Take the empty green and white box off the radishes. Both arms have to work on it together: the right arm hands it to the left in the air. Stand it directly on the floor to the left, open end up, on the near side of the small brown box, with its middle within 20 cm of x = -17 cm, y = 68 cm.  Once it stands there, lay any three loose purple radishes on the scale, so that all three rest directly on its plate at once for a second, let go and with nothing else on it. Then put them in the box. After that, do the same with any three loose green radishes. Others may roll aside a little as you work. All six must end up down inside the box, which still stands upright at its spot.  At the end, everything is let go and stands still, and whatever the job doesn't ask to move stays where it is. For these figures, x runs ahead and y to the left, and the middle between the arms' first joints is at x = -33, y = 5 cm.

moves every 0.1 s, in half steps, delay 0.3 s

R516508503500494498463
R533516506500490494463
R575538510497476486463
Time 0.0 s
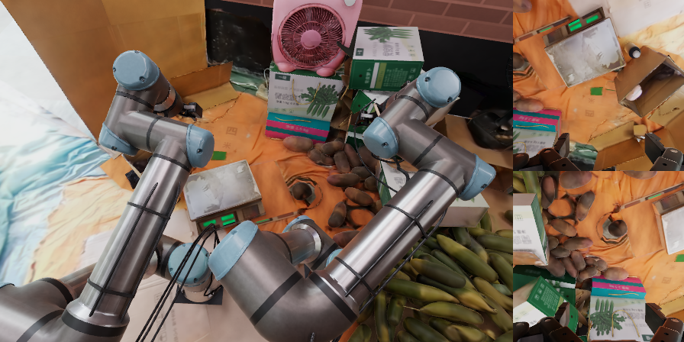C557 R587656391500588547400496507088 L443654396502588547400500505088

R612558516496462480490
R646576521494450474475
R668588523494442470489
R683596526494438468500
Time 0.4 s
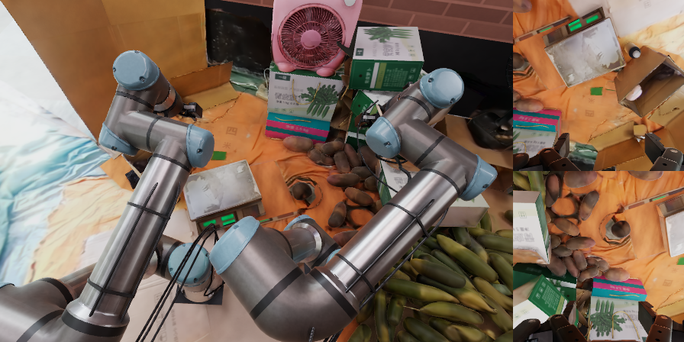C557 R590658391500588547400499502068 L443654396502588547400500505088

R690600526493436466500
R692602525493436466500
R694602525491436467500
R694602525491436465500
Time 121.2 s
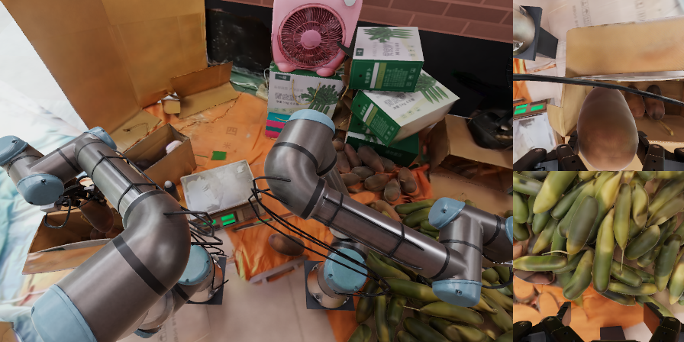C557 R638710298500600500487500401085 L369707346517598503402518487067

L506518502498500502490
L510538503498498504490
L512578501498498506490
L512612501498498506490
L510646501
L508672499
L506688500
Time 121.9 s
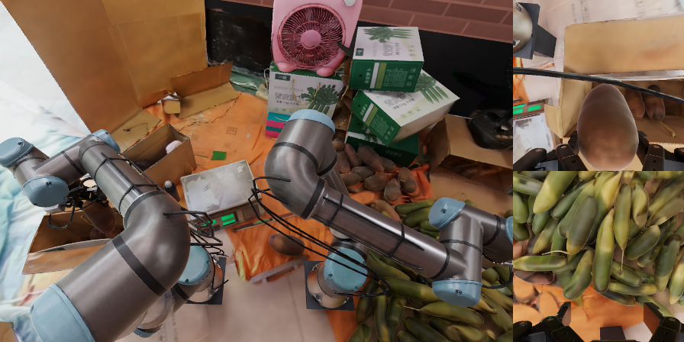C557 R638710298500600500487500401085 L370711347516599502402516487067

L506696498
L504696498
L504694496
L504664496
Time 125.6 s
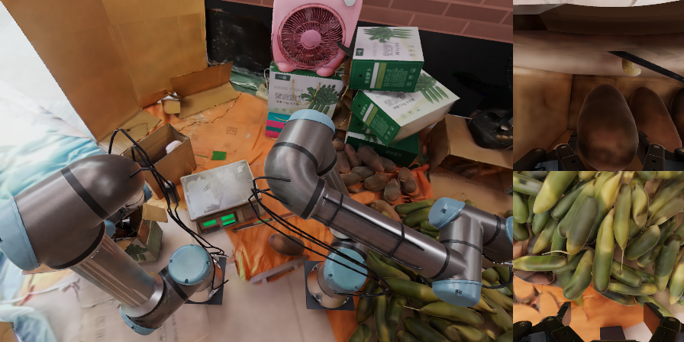C557 R638710298500600500487500401085 L371770347514599502402514486066

L498506500
L498504500
hold
hold
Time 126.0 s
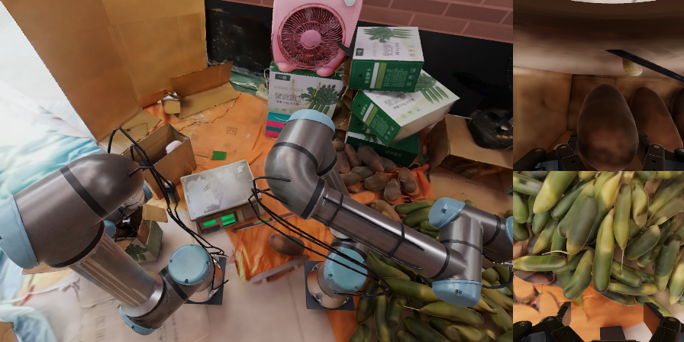C557 R638710298500600500487500401085 L371771347514599502402514486066

hold
R506518498500500500493 L498500500500500502522
R512534497500502498493 L500500500500500502522
R528582494498506498493 L500500500500500500522
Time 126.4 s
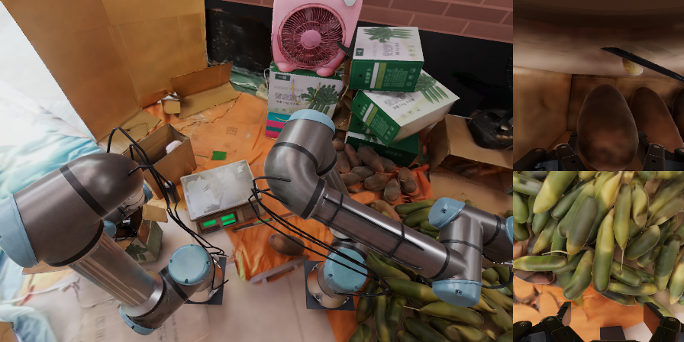C557 R638710298500600500487500401085 L371772347514599502402514486066

R541622491498510496490 L502500500500500500522
R555660490498514494500 L498480500500500500518
R563684487498516494500 L496460500
R563694487500516494500 L490424501
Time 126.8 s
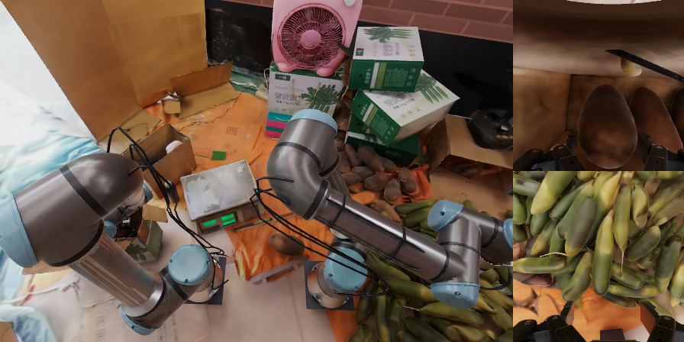C557 R639714298501600500486500401078 L371772347514599502402514486079

R559698489500516494500 L486394501
R546690493500512494500 L486354499
R534680495500508496500 L490324499
R520648498 L494298498
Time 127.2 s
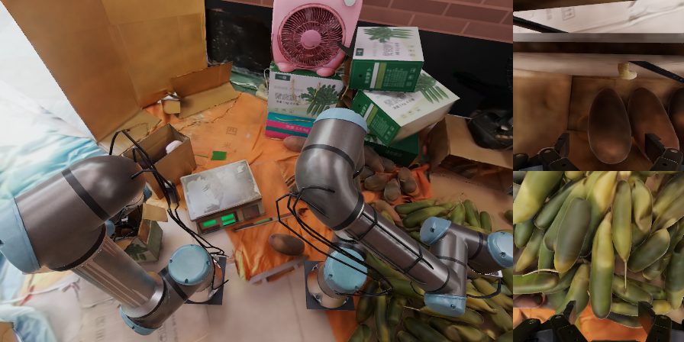C557 R647735296503600499480500402074 L371768347514599502402514486088

R510620501 L498282498
R504580502 L490280501
R500550502 L484282503500500504500
R500526502 L455306517499500510500
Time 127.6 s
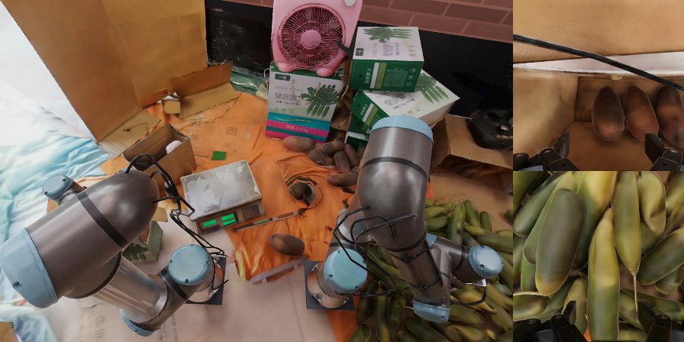C557 R652756295505600499476500403074 L369748347514599502402514486088

R498514502 L430328529497500514500
R500506502 L407350541498500520500
L392366550498500522500
L401392546498500520500
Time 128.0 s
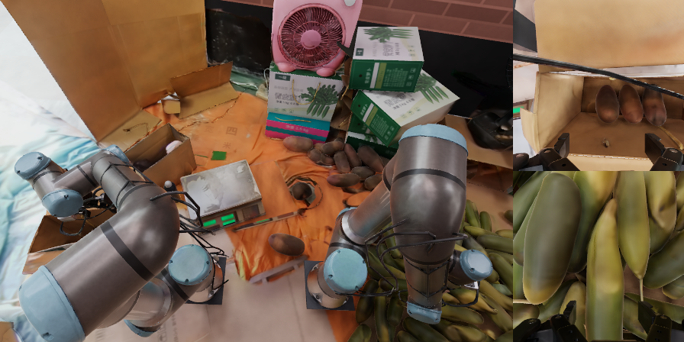C557 R653763295505600499476500403074 L366723348512599502402512486088

L415414541497500516500
L442442526499500512500
L465464517498500506500
L481482509
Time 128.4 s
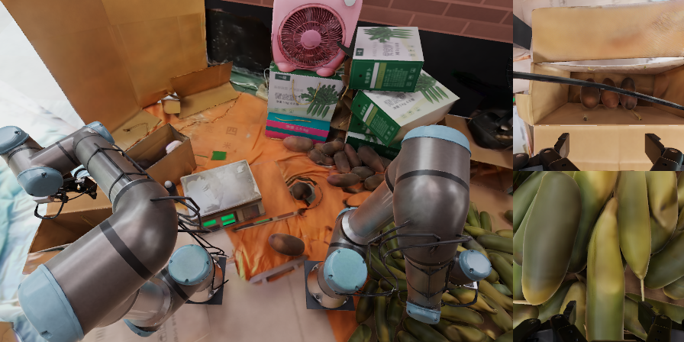C557 R653764295505600499476500403074 L355707353504600501401504486088

L490492505
L496496502
hold
hold
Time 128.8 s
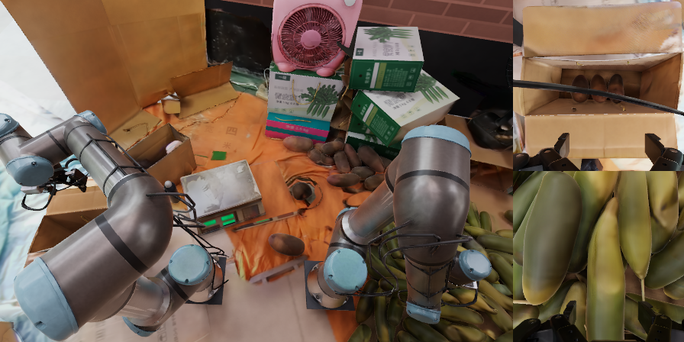C557 R653764295505600499476500403074 L349701356500600500401500486088

hold
hold
hold
R502504498
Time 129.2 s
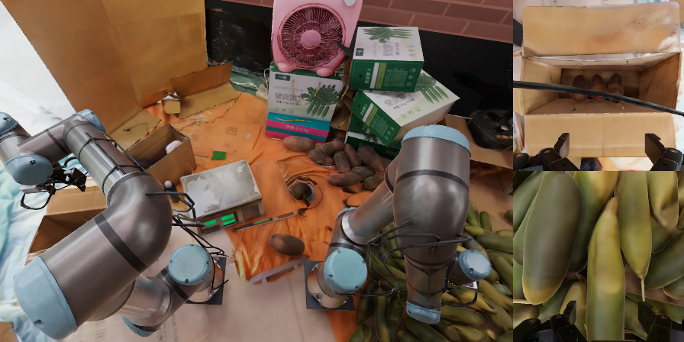C557 R653764295505600499476500403074 L349701356500600500401500486088

R504508498
R508512497
R510514495
R510516495
R510516495
R510516497500502500500
R510516497
R508516497
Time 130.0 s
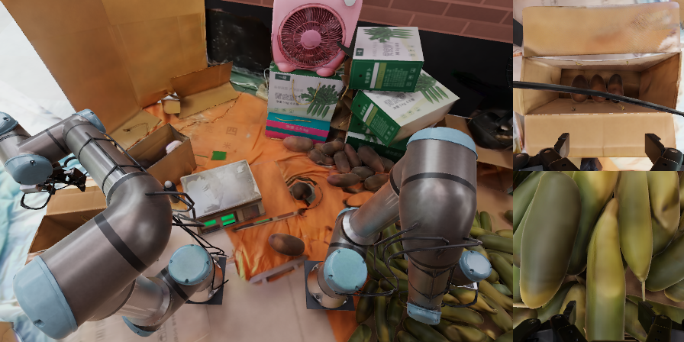C557 R653765295505600499476500403074 L349701356500600500401500486088

R506518498
R504518498
R502520500
R502520500
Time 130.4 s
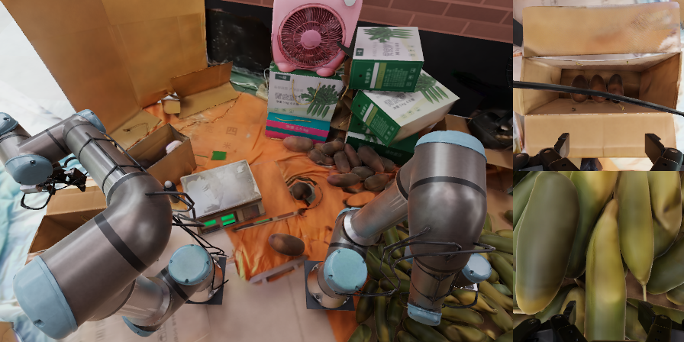C557 R655767294505600499475500403074 L349701356500600500401500486088

R500520500
R500522500
R500522500
R500522500
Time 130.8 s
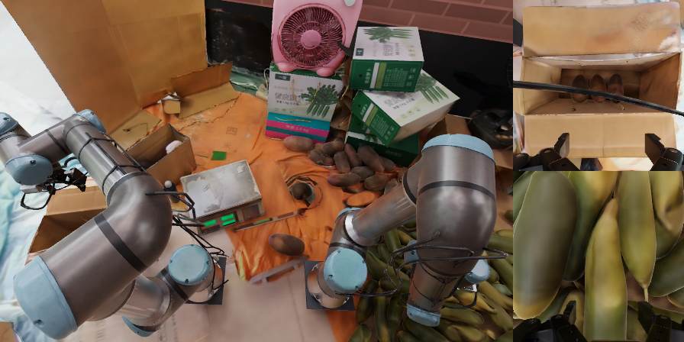C557 R655769294505600499475500403074 L349701356500600500401500486088

R498520502
R498520502
R498520502
R498522502
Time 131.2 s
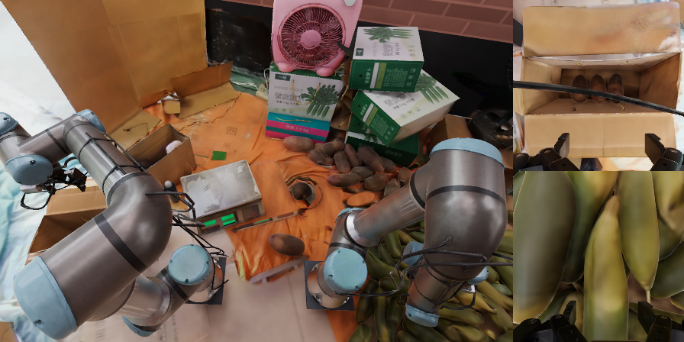C557 R656772294505600499475500403074 L349701356500600500401500486088

R498522500
R498522500
R498520500
R498516500
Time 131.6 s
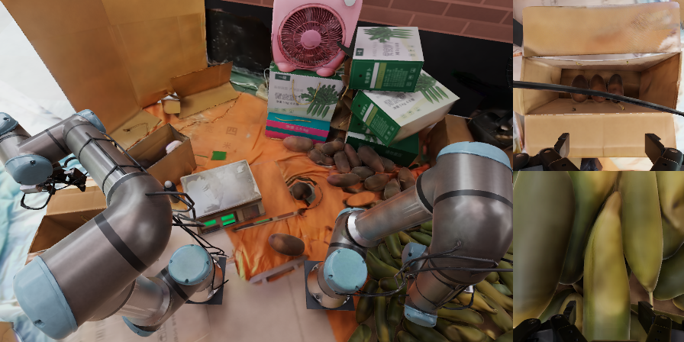C557 R656774294505600499475500403074 L349701356500600500401500486088

R498516500
R498514500
R498514500
R498514500
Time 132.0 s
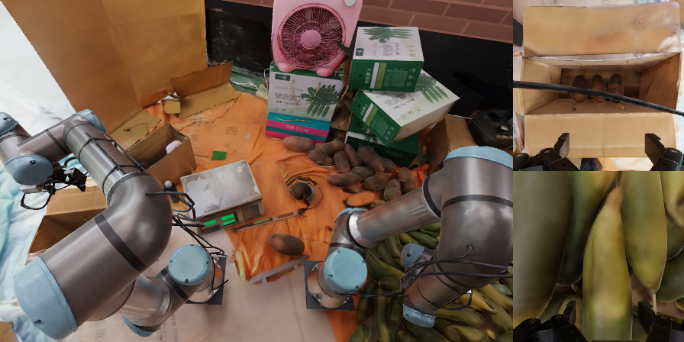C557 R656776294505600499475500403074 L349701356500600500401500486088

R498514500
R498512500
R498512500
R498510500
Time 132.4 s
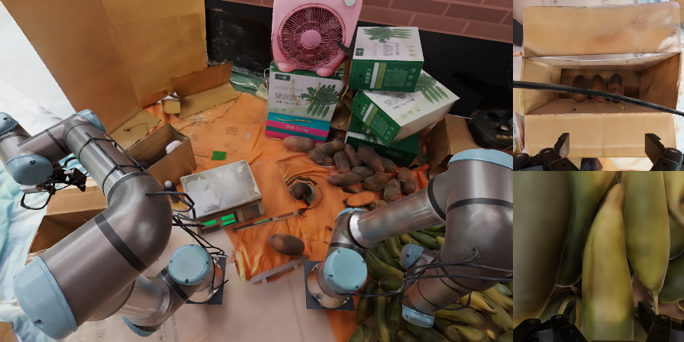C557 R656778294505600499475500403074 L349701356500600500401500486088

R498510500
R498510500
R498510500
R498510500
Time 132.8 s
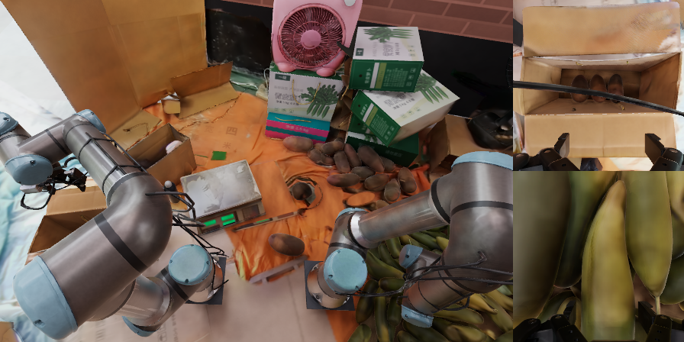C557 R656779294505600499475500403074 L349701356500600500401500486088

R498510500
R498510500
R498510500
R498510500
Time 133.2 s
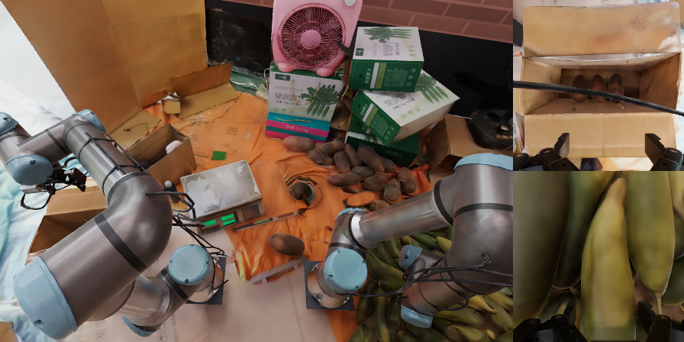C557 R656780294505600499475500403074 L349701356500600500401500486088

R498508500
R498506500
R498504500
R498504500500500500460
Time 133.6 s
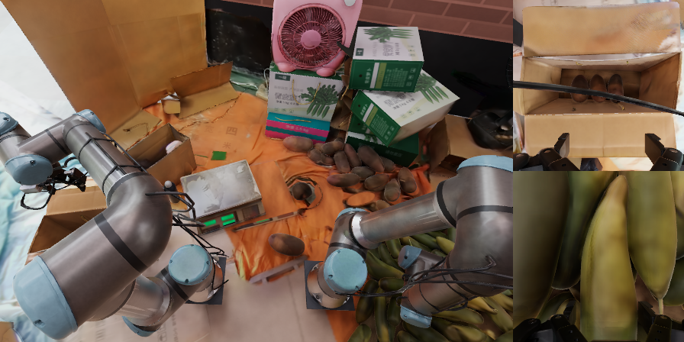C557 R656781294505600499475500403074 L349701356500600500401500486088

R498502500500500500460
R498502500500500500460
hold
R500500500500500500460
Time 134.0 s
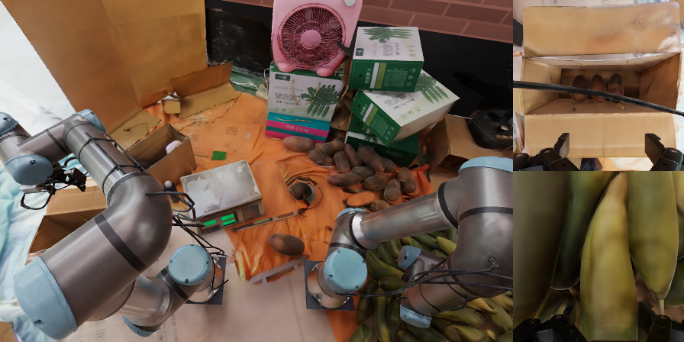C557 R656781294505600499475500403074 L349701356500600500401500486088

R500500500500500500460
R500500500500500500460
R500500500500500500460
hold
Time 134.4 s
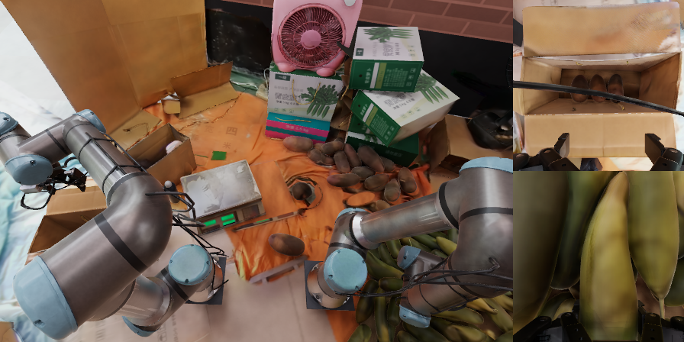C557 R656781294505600499475500403060 L349701356500600500401500486088

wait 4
R498482500
R498462500
R496420500
R496384500
R494356502
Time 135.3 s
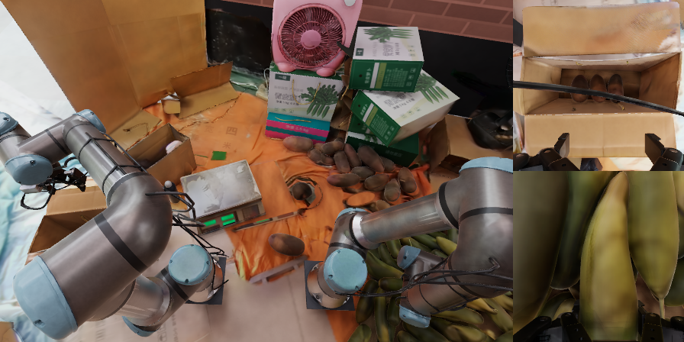C557 R655781294505600499475500403060 L349701356500600500401500486088

R494338502
R486344527500506498490
R478354552500510500490
R464386607500522500490
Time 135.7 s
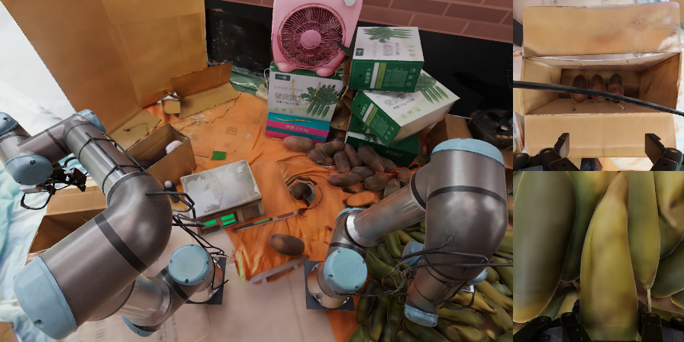C557 R655769294505600499475500403060 L349701356500600500401500486088

R452416654500532500490
R442442693500540500490
R434458718502546500490
R425468728502548500490
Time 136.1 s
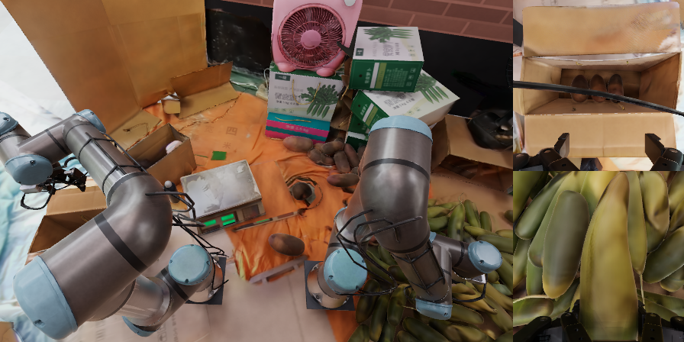C557 R652753300505600499471500404060 L349701356500600500401500486088

R417474731502550500490
R403478724502552500490
R390480715502552500490
R369484701502552500490
